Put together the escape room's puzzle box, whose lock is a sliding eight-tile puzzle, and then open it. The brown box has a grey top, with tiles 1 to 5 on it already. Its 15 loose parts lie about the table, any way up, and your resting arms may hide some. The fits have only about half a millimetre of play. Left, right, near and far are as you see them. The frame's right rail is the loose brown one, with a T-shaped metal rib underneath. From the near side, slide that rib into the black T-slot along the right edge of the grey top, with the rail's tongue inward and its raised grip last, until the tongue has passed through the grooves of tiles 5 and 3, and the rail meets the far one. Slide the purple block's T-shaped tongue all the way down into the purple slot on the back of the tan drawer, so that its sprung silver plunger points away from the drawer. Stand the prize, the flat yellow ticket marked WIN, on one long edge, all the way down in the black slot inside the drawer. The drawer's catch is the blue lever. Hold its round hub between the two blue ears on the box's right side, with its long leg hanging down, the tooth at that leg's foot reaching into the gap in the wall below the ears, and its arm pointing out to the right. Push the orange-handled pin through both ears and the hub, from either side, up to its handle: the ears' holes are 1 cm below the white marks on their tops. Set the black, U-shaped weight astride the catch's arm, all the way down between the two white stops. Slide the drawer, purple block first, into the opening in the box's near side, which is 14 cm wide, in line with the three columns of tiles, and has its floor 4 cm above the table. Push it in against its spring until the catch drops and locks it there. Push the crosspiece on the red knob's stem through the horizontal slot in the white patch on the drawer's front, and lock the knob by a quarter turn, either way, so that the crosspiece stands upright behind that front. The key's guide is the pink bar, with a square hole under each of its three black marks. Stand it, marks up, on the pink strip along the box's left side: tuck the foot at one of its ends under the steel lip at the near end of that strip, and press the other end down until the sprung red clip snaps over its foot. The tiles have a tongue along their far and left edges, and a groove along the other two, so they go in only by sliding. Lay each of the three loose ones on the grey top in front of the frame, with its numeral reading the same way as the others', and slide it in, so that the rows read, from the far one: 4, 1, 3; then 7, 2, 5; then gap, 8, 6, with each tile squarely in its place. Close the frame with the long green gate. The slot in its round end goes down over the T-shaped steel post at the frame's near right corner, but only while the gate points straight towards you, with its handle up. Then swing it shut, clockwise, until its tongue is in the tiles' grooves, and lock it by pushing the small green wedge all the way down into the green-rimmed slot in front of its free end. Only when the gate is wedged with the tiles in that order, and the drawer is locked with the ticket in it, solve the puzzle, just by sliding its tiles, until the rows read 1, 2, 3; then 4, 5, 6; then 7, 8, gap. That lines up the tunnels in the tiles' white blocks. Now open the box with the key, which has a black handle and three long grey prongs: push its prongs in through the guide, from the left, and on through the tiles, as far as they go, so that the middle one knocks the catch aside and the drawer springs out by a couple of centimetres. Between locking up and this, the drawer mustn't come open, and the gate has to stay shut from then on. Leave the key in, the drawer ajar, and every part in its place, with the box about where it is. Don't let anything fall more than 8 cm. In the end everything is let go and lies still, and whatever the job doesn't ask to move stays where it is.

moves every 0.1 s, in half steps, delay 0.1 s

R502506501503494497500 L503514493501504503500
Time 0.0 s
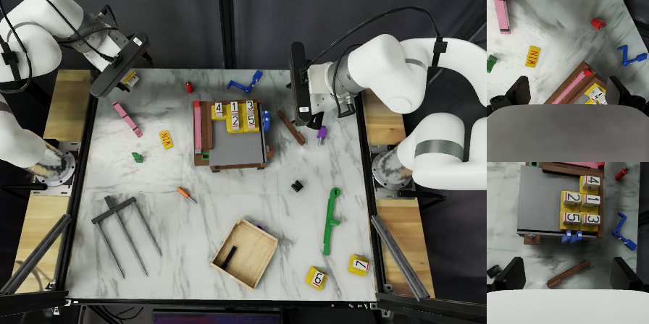C570 R528685357454588512510519402089 L428689381534594502567474570089

R504512501507486494500 L504526484500506506500
R505522504511478489460 L506550472500510513500
R507528505513472488460 L511564466501516513500
R509536505517460483460 L512588451501522520465
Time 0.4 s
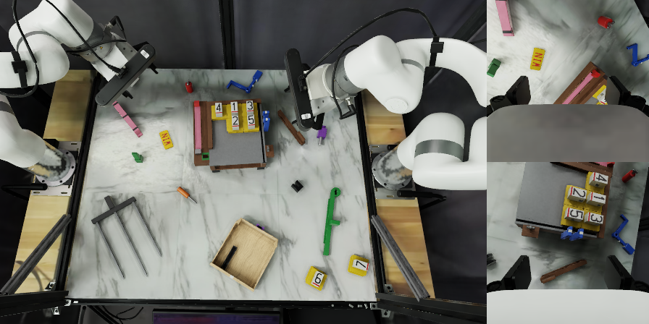C570 R529688357457589512524524406069 L429695377529596502572477565089

R512544507518452479471 L515604444502524524465
R515546506517450478483 L515614437501526526473
R516544504517450478492 L511614436500526528491
R516544504514448480500 L508600443502522524500
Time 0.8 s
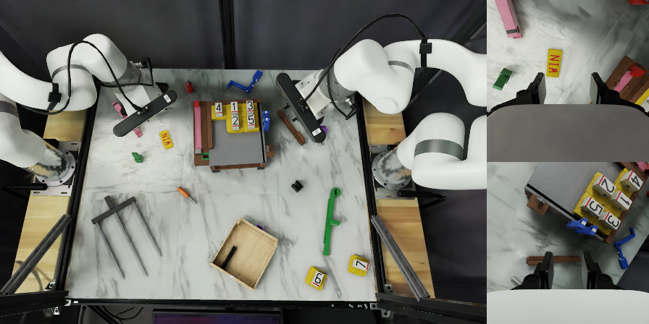C570 R531697358466594511560530426031 L433716365513599500585489551054

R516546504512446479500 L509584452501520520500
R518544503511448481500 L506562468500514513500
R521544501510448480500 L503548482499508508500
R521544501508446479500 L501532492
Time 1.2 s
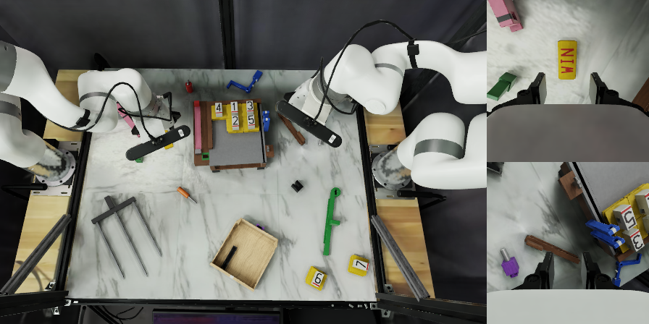C570 R535706359476597508589525461030 L434732357501600499592499540053

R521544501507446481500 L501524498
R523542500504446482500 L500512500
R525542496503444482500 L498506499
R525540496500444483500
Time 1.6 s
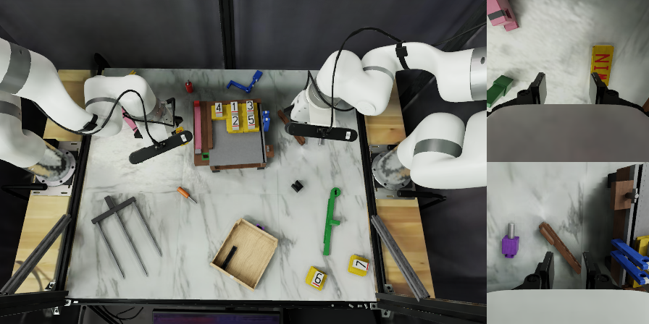C570 R539715359487599505599513504030 L435735356500600499592500539053

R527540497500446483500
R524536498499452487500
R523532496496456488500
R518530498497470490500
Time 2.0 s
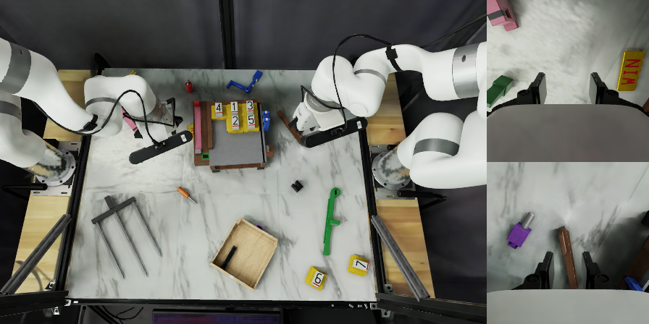C570 R544722358497600501590502543030 L435736357500600499592500539053

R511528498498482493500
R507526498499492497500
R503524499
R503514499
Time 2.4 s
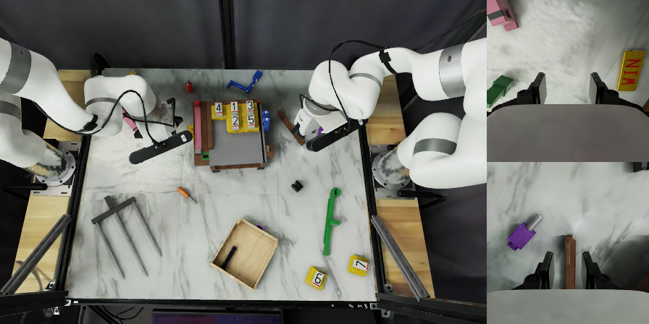C570 R546727358500600500585500553030 L435736356500600499592500539053

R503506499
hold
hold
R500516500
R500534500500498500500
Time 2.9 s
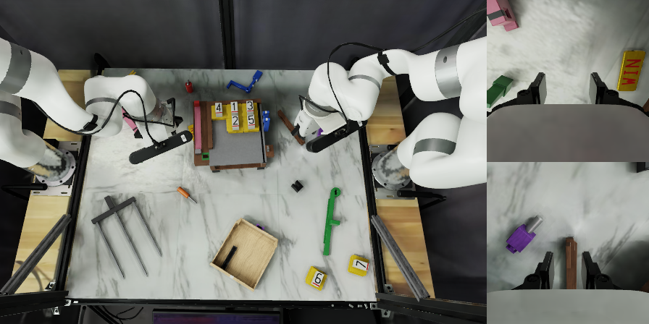C570 R546729358500600500585500553030 L435736356500600499592500539053

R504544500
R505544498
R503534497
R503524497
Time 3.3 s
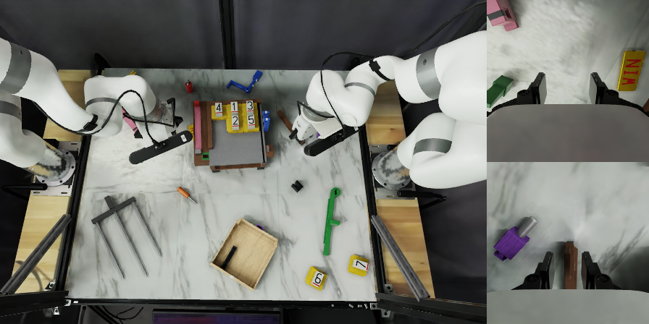C570 R546737358500600500584500554030 L435736356500600499592500539053

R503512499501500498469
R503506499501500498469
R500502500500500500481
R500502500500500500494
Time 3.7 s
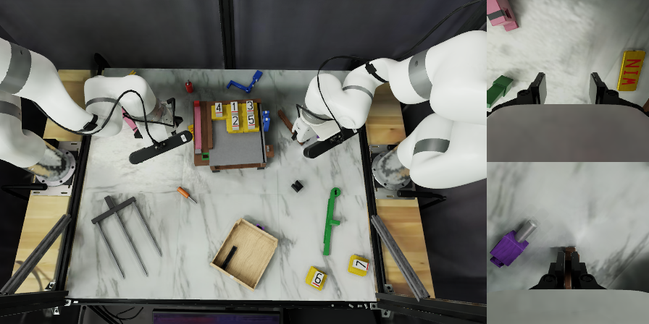C570 R546739358501600500584499554006 L435736356500600499592500539053

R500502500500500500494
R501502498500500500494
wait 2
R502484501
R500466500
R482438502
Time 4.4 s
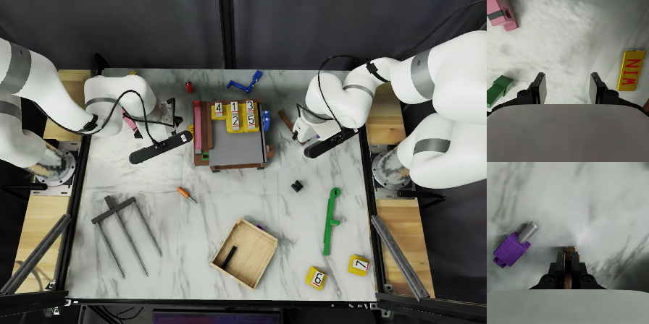C570 R547738357501600500584499554006 L435736356500600499592500539053

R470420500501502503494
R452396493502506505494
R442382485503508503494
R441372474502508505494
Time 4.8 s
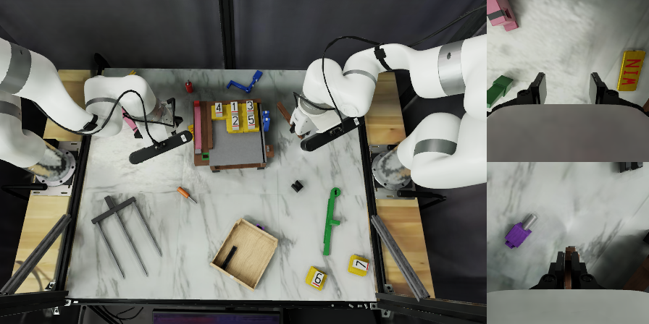C570 R542721356502600500586498550006 L435736356500600499592500539053

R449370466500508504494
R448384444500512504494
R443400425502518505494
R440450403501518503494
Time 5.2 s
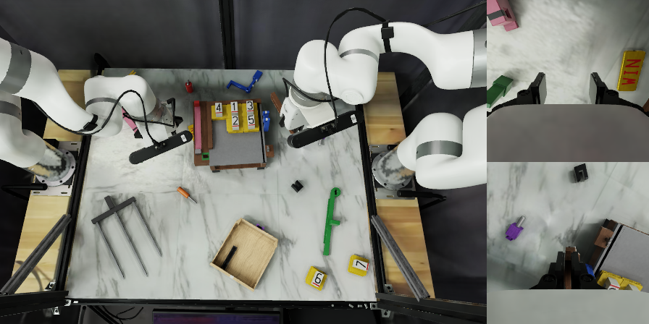C570 R533700348502600500590499543006 L435736356500600499592500539053

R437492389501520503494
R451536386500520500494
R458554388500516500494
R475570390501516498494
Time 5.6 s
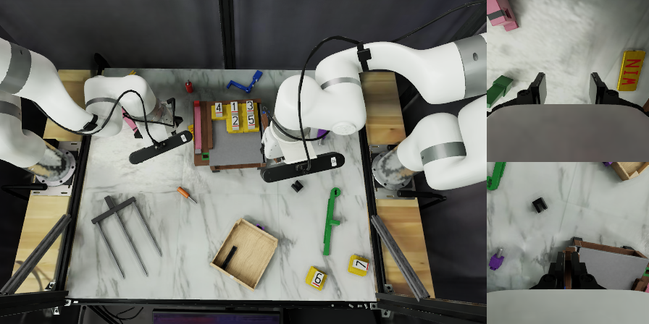C570 R521696326499600500597501526006 L435736356500600499592500539053

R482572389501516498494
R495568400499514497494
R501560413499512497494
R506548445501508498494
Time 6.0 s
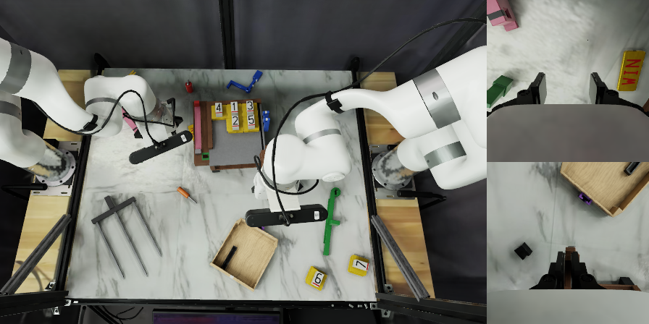C570 R517709304500600500599500513006 L435736356500600499592500539053

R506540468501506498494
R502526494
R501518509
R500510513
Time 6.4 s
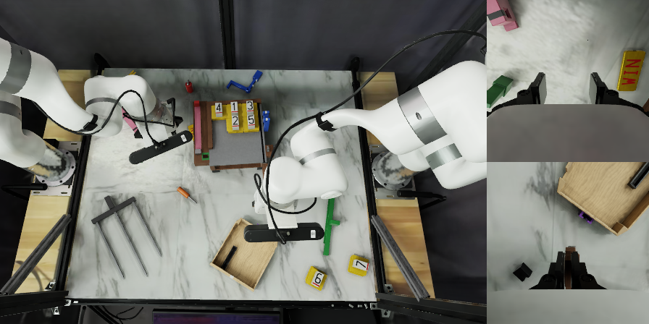C570 R517718297501600500600499508006 L435736356500600499592500539053

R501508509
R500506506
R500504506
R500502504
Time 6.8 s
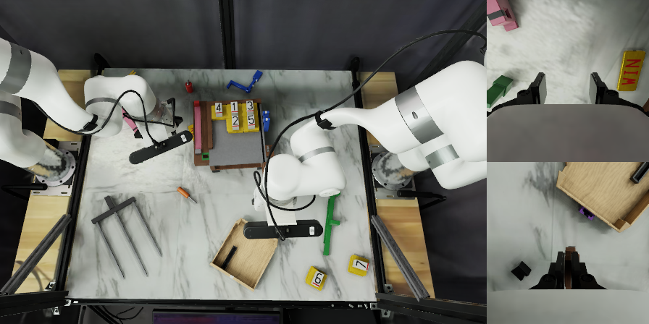C570 R517719298501600500600499508006 L435736356500600499592500539053

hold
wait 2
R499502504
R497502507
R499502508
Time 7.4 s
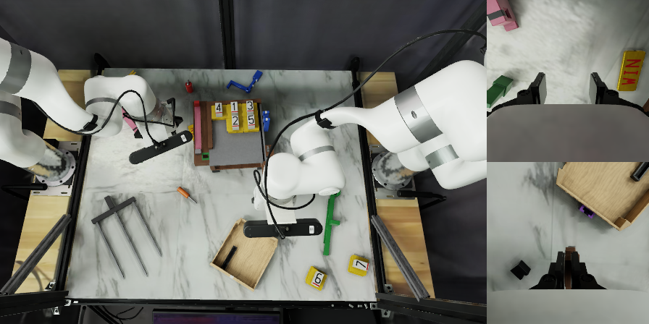C570 R517720299501600500600499507006 L435736356500600499592500539053

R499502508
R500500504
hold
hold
